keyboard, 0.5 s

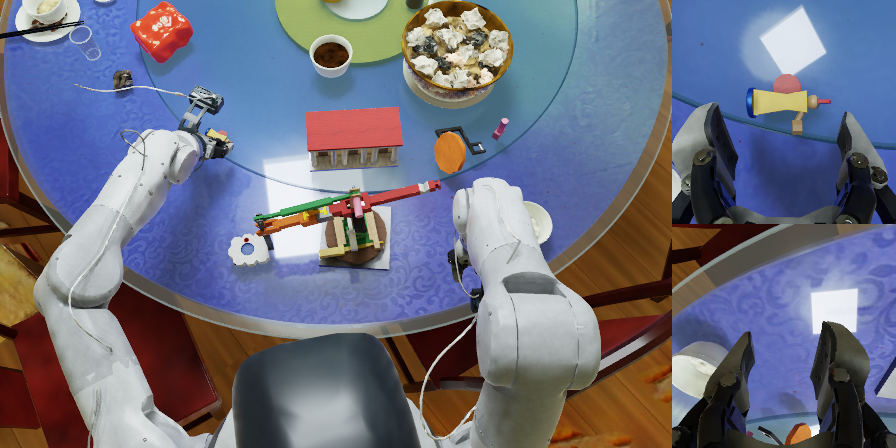R 265 1034 295, 11 98 -14, -99 11 1, 47. L -293 1083 629, 17 77 61, 91 11 -40, 84. Camera 1139, -1 93 36, 100 1 0

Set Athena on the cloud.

L> d3 f8 w8
